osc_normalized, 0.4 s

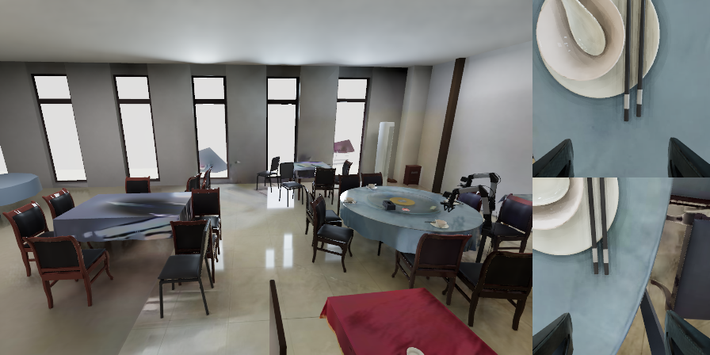R 306 -486 122, 11 -9 -99, -59 -81 0, 59. L 375 475 105, 15 25 -96, 69 -72 -8, 60. Camera 17 3953 1235, 67 -69 -25, -72 -70 0

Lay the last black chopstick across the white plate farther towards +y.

[0.000, 0.000, 0.000, 0.000, 0.000, 0.000, -0.22, 0.006, -0.003, -0.004, 0.002, -0.001, -0.009, -0.23]
